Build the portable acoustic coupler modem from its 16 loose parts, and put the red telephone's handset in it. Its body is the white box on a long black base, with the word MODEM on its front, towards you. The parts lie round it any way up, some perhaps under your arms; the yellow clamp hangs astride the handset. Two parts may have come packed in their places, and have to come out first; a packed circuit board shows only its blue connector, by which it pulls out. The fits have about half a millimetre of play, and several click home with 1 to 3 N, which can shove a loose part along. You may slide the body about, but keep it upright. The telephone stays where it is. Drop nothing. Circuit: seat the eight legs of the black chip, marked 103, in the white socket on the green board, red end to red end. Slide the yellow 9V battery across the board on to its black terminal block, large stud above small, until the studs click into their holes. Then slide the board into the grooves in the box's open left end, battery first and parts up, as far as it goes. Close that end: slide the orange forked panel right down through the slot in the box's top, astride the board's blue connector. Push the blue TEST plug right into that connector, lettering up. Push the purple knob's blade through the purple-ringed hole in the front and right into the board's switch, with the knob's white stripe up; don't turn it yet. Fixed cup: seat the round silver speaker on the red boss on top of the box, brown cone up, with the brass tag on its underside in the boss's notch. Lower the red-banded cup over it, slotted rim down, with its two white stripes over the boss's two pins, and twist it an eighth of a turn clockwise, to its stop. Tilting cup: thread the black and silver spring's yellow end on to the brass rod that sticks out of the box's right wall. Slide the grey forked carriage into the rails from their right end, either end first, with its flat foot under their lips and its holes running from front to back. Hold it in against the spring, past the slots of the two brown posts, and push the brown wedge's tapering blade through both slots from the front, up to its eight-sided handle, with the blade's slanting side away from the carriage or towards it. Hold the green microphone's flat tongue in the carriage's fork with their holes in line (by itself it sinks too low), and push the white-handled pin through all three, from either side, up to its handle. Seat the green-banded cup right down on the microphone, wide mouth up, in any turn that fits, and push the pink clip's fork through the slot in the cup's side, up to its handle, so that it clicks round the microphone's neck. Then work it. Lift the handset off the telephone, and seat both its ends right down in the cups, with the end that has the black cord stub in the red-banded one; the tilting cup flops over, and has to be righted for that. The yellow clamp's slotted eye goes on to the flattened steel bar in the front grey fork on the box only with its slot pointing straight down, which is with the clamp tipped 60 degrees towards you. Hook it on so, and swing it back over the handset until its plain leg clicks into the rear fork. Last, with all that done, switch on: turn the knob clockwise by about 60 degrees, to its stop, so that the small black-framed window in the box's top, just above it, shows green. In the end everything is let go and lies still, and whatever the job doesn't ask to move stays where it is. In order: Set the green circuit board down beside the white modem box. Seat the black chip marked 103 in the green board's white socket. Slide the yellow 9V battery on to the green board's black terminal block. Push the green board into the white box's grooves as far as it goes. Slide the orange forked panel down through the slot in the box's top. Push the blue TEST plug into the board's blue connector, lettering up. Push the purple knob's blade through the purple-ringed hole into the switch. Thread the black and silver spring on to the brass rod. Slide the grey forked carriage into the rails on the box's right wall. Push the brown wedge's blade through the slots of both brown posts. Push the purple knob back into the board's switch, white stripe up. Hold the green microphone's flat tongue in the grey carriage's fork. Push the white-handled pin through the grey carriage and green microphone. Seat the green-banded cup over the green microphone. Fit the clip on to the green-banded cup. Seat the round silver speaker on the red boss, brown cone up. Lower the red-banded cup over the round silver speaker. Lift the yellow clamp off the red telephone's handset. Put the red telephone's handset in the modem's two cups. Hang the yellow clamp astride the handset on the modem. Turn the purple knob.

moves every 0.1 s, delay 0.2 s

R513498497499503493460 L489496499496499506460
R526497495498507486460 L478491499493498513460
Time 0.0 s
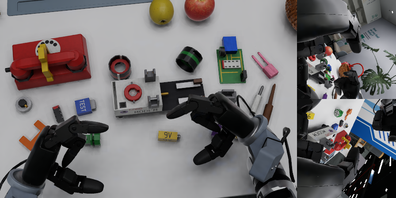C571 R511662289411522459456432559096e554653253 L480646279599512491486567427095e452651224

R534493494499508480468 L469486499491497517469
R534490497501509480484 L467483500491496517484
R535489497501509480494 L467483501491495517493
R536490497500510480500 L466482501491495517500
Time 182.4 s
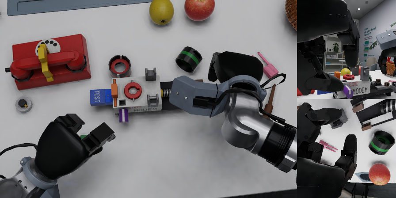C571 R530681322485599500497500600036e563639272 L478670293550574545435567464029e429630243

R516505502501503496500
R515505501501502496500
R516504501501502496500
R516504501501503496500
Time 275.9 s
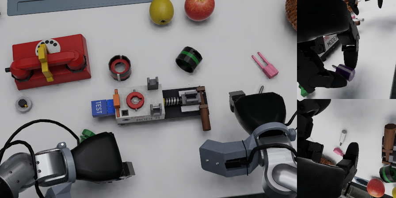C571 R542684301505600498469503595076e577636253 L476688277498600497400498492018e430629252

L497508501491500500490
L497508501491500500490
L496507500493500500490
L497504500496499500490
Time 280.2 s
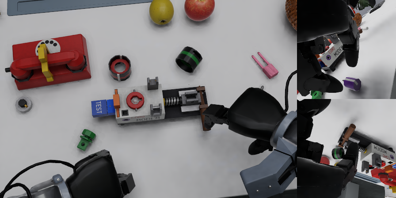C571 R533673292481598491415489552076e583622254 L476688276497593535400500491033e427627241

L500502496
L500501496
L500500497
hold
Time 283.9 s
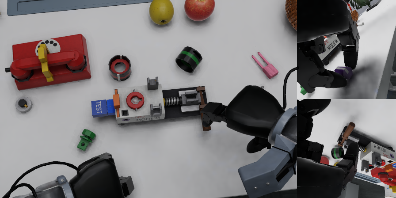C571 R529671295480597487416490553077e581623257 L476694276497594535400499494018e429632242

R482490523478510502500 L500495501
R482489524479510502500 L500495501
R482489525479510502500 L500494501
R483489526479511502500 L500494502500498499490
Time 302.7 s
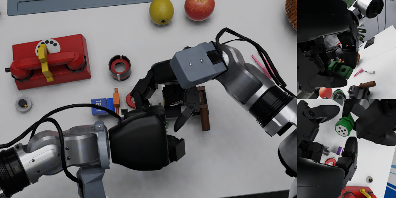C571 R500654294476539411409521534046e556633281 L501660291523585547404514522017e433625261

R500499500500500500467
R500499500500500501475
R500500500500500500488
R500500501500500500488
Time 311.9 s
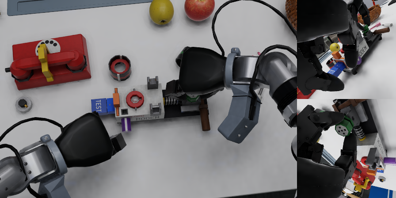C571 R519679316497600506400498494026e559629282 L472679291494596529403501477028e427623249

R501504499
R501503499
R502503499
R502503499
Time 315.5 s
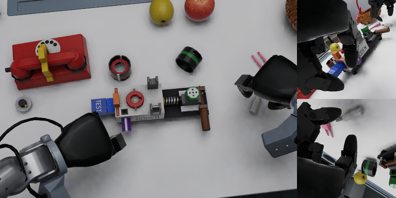C571 R555688317503600510414497551038e574631266 L472679291494596529403501477028e427623249

R504504504503507501500
R504503505503506501500
R503501505503505501500
R503499505502503501500
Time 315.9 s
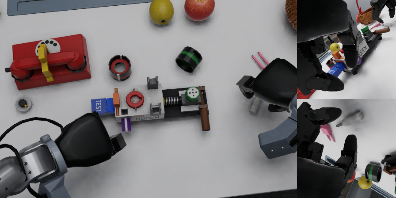C571 R555690317504599510417497556038e574632266 L472679291494596529403501477028e427623249

R501497504
R500497504
R500496504
R500496503
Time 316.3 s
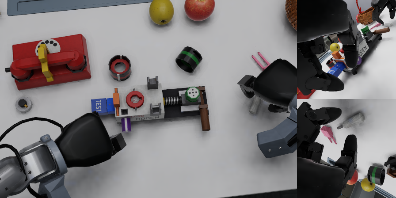C571 R556691317504599510419497558038e573633266 L472679291494596529403501477028e427623249

R500496503
R500497503
R499498502
R500498501
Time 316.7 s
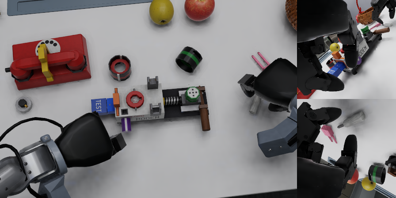C571 R556690318503599511419496558038e574633266 L472679291494596529403501477028e427623249

hold
hold
hold
hold
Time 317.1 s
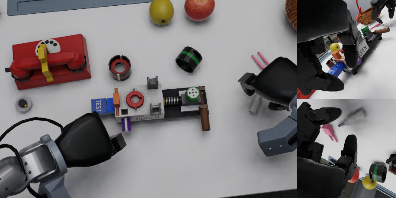C571 R556690318503599512419495558038e574633266 L472679291494596529403501477028e427623249

R500506500500500500481
R500510501500501500481
R501513500499501499486
R502513499499500498493
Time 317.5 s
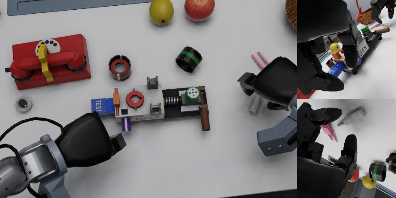C571 R555691319501599513419494559029e573633266 L472679291494596529403501477028e427623249

R501508499
R501508499
R501508499
R502510499
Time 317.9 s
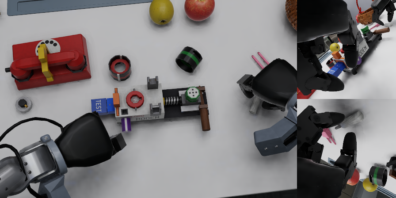C571 R555694319502599513420494560024e571635268 L472679291494596529403501477028e427623249

R502510498
R501508497
R501506497
R500503498
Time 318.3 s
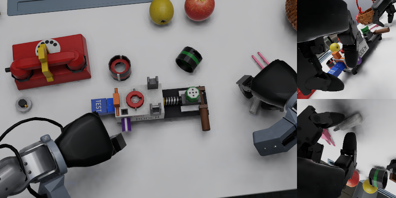C571 R556696319502599513420494560024e569635269 L472679291494596529403501477028e427623249

R501503498
R500503498
R500503498
R500502498
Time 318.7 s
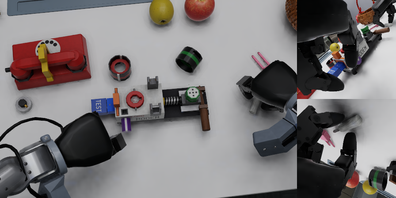C571 R556696319502599513420494560024e569635269 L472679291494596529403501477028e427623249

hold
hold
R500501500500500500478
R500500500500500500478
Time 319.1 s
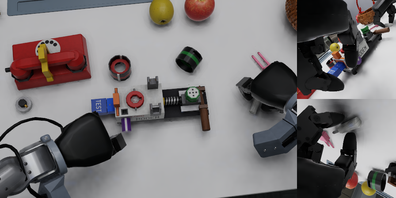C571 R556696319503599512419495559024e569635269 L472679291494596529403501477028e427623249

R500500500500500500485
R500500500500500500490
R500500500500500500490
R500500500500500500490
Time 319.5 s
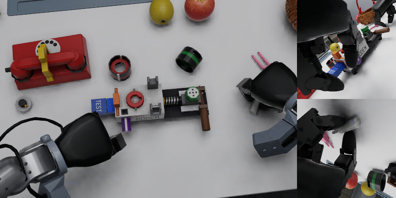C571 R556696319503599512419495559013e569635269 L472679291494596529403501477028e427622249

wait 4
R500498500 L507487504500500492500
R500497500 L515475508499501484500
R500497500 L513477507499501486500
R500497501 L513475508499501485500
R500495501 L515472509499501483500
R500494501 L517466512500502478500
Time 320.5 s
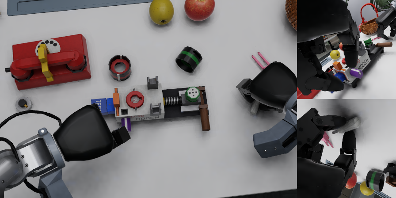C571 R556696319504599512419496558013e570635269 L477672293509596528404515479028e427622250

R500494501 L518467512500502477500
R496490501500501504490 L517469510499502476500
R494487501500501506490 L516471510499501476500
R483480499499500510490 L514474509499501476500
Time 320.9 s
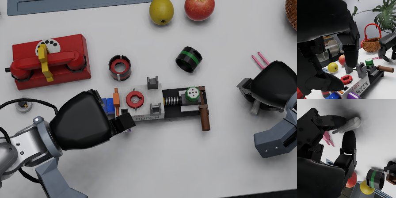C571 R556694318503599511419496558013e571634267 L484661296537589527411542481028e428622252

R474476498498500513490 L513476509500501476500
R466472497498500513490 L509480508500501479500
R462471498499500512490 L507484507500501482500
R462471498500501511490 L505487506501501484500
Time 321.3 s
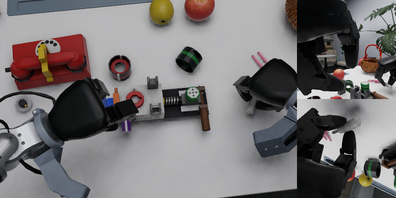C571 R549688316493600507419490558013e574633265 L488655298557578526424562481028e429625254

R473478501501501509490 L504490505501501489500
R474478500500501508490 L503491505501501490500
R471477499500501507490 L504492505501501488500
R464473497500501508490 L505492504500501485500
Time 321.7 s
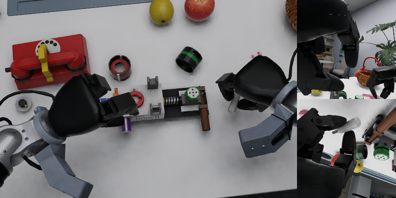C571 R539681315485599505420485558013e575633262 L490652299568569525433572482028e431628256

R474479499500501507490 L503494503500501490500
R473479499500501507490 L502496503500501490500
R470478498500501506490 L504498502500501489500
R462473497500501507490 L505498503501501486500
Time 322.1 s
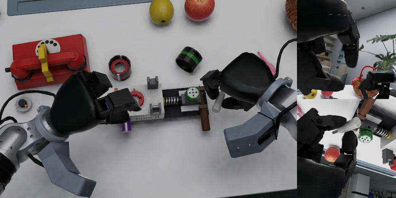C571 R529675313479598503421481558013e575634262 L491650300577558524444581483028e433631257

R473479498501501505490 L503498502501501491500
R473479499501501505490 L503500502500501491500
R471477498501500505490 L504499502500501489500
R465474497501500505490 L506500502500502487500e516517505
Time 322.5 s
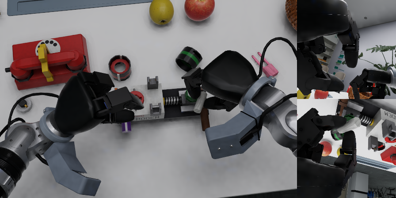C571 R519669311475597502422478559013e572636263 L493650301585547524456588483028e437635259

R475481497501500503490e487511506 L503500502501502490500e513513503
R479484497501500502490e487510505 L500498502501501495500
R483485499 L498498502
R483485500502501502490 L500498501
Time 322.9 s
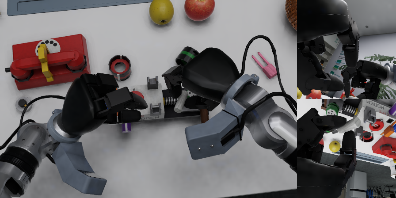C571 R508662309470596500423476558013e568639266 L495650301590536523467593484028e440639260

R485487499
R487489499
R490490499 L500498500
R490491500 L500498500e502505497
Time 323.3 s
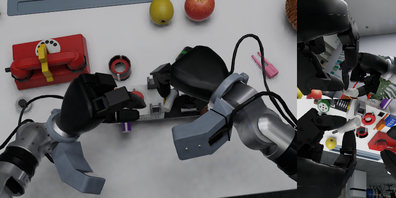C571 R504659308469595501423475559013e566640268 L494650301590537523466593484028e440639260

R491491500 L500498500e503506496
R491491500502500502490
R492492499
R493493500
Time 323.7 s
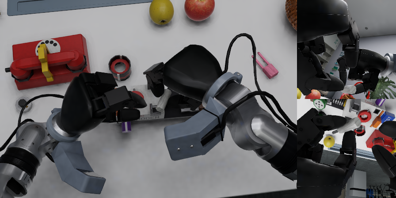C571 R501657308469595500423475559013e564641269 L494649302591536523467593485028e441640260

R495493500
R497494501
R497495501
R497495501
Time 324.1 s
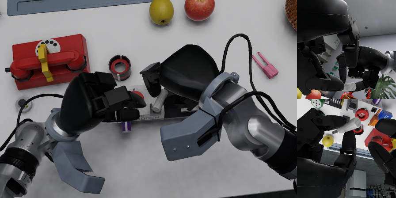C571 R500657308469595500424475559013e563641270 L494650301590536523467593485028e441640259

R498495501
R499496501
R499497501
hold
